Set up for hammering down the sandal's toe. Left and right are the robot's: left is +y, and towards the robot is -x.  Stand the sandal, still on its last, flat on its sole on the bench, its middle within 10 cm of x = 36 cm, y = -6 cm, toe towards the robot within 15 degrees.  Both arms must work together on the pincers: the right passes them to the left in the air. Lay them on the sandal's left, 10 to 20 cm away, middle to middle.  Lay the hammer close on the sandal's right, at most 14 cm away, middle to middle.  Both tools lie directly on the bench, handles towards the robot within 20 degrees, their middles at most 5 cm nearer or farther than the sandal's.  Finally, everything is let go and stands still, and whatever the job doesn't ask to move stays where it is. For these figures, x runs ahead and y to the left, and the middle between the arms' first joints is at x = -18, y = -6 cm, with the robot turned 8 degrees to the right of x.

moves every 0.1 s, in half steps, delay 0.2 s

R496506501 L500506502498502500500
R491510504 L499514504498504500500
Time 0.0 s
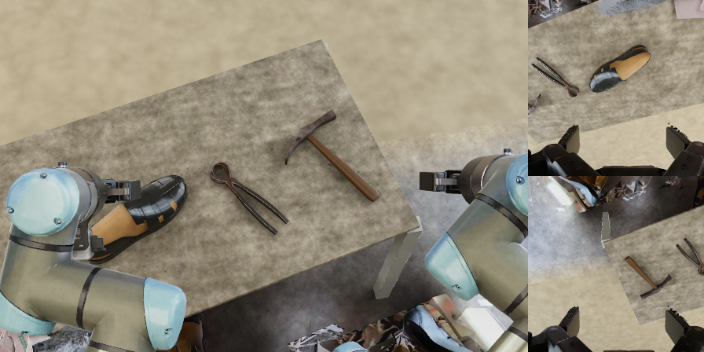C564 R578765384494589545400495498088 L437762378497589546400500494088

R465536513500492500500 L496550518490518500500
R445558521500486498500 L496580528484530501500
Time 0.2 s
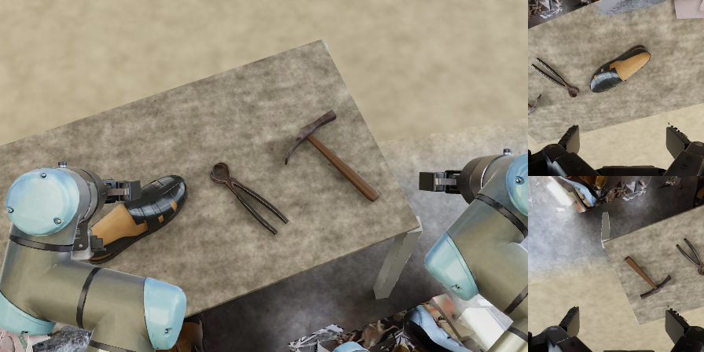C564 R578766384494589545400495498088 L437763378498589546400501495088

R416592532498476498478 L491622541475546503500
R402604537498472498478 L490640547471554504500
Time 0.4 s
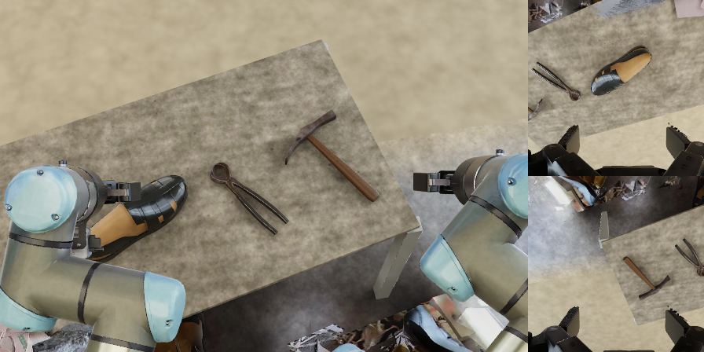C564 R571772387492589545400495492087 L436772381503592540400500507088

R391616541498464498480 L487656551468562508500
R391616541498462498500 L489654551467564510500
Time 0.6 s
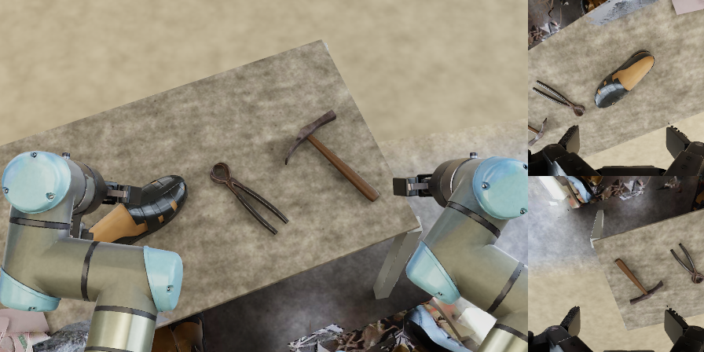C564 R562782390489589543402496483068 L435785386508595530403500524088

R389618540498458498500 L489656551470564514500
R389618540498458498500 L487656552472562517500
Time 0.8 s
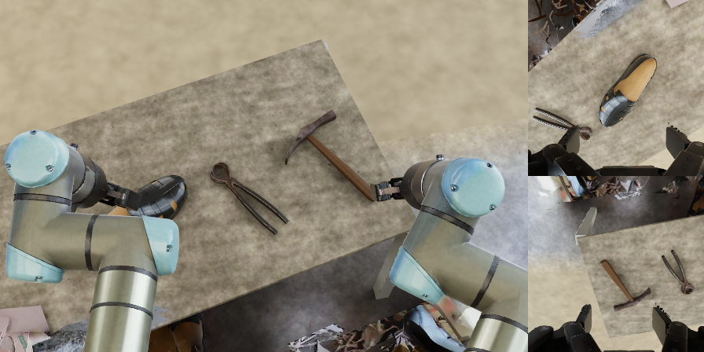C564 R552793394484590541404497471066 L434799390509598518410500544088

R389618540500458498500 L487652554478554518500
R389618540501458496500 L489652553480546516500
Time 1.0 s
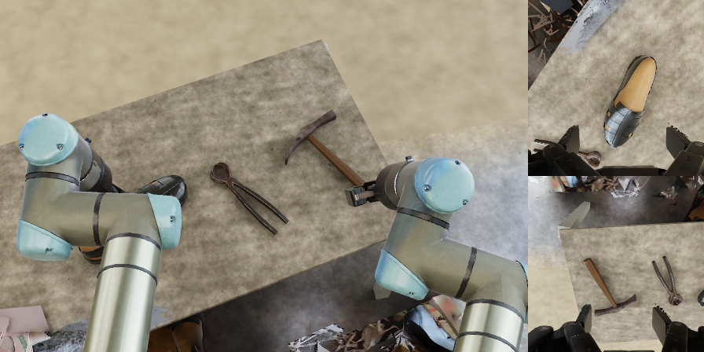C564 R542803398480590539409497458066 L433814395506599508420500560088

R390616538501458496500 L491626545487530512500
R390616538499460496500 L493606535492518507500
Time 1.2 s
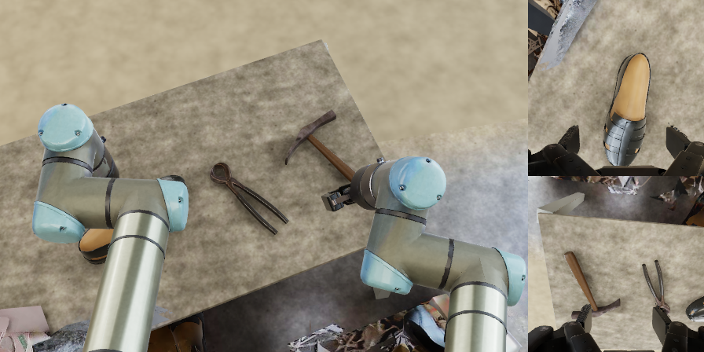C564 R532814401476590536416498446066 L432827400502600502429500570088

R392616539498466498500 L496560522497506504500
R391618541500470498500 L498534512
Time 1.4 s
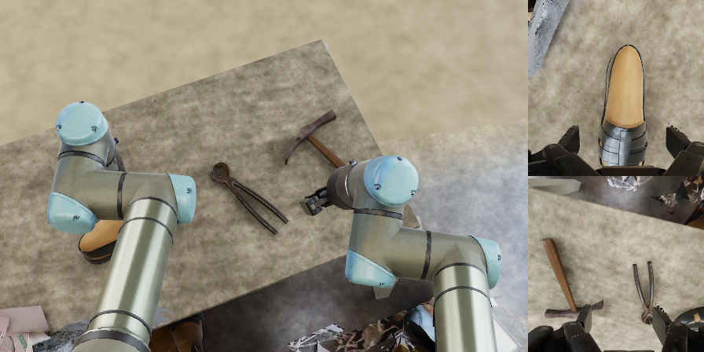C564 R525822404473590533421499439066 L431834402501600500432500573088

R400608538500480498500 L499508504
R407600536500486498500 L502504502
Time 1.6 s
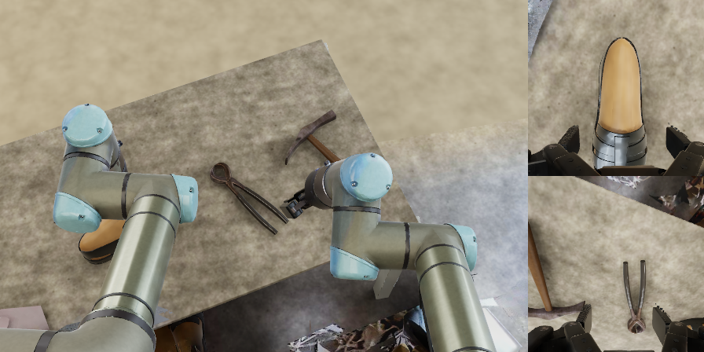C564 R515833408470591530427499431066 L431838403500600500433500574088

R433570527
R454550517
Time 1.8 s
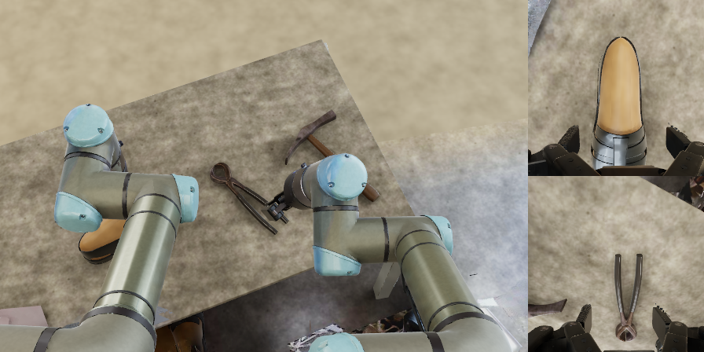C564 R506842411470591529431500428066 L431838403500600500433500574088

R480520508
R491508504
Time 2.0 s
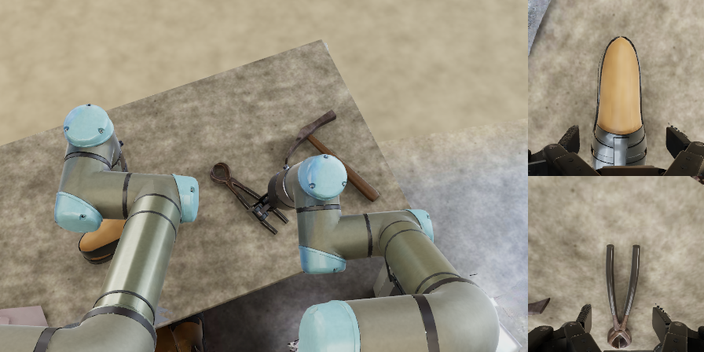C564 R501848413469591528432500427066 L431838403500600500433500574088

hold
hold
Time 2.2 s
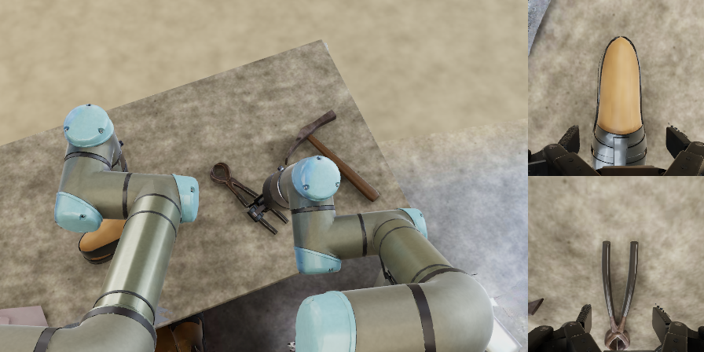C564 R500848413469591528432500427066 L431838403500600500433500574088

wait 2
R495512505 L500512500
R492524509 L500522502
R479556520 L502558502500502498500
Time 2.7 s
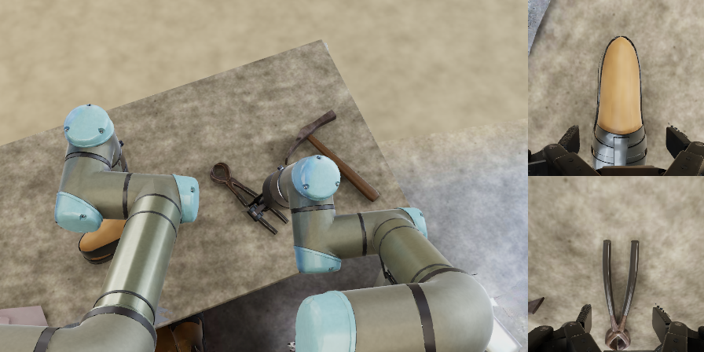C564 R500848413469591529432500427066 L431838403500600500433500574088

R474578527502502502500 L503582505
R475570523 L504584503
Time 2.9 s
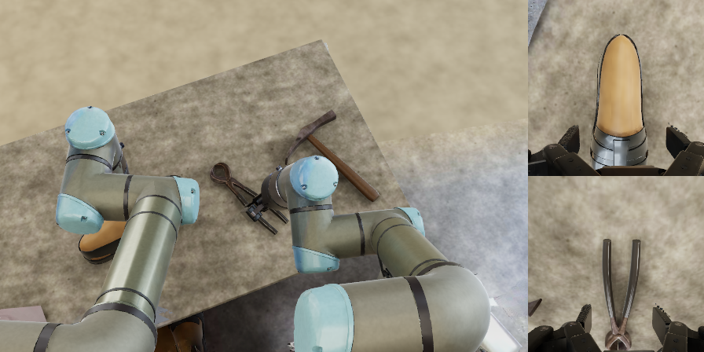C564 R499852415469591529432500427066 L431842404500600500433500574088

R485546515 L502564502
R492518507 L500534500
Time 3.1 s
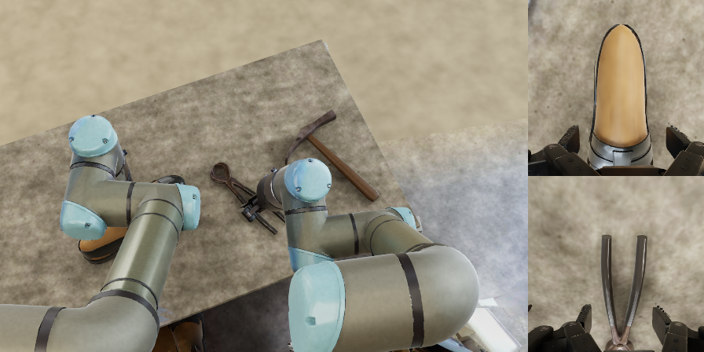C564 R496860417469590529431500428066 L432851404500600500433500574088

R497510504 L500520500
R498502500500500500460 L500504500500502500460
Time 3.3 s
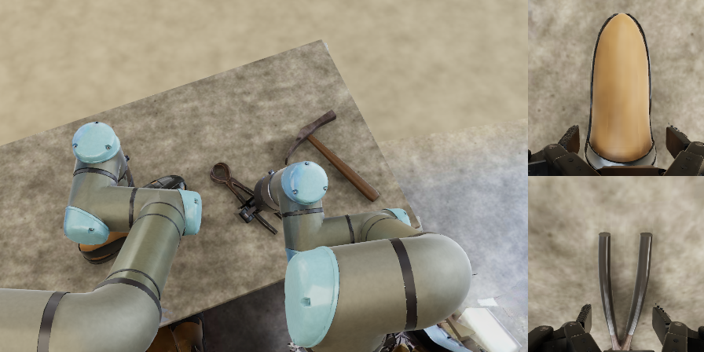C564 R495862418469590529431500427066 L432855404500600500433500574088

R498502500500500500460 L500502500500502500460
R498502500500500500460 L500500500500502500460
